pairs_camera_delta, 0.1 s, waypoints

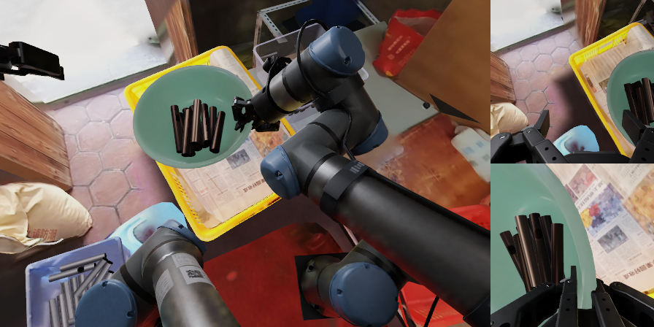R -11 -95 605, -50 23 83, 84 36 41, 10. L -347 -146 385, -7 -13 99, 100 -3 6, 87. Camera 752, 3 -38 -92

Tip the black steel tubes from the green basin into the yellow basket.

R: position x=+0 y=+1 z=+4 rotation rx=-0.9 ry=+2.4 rz=+1.7 grip=-10
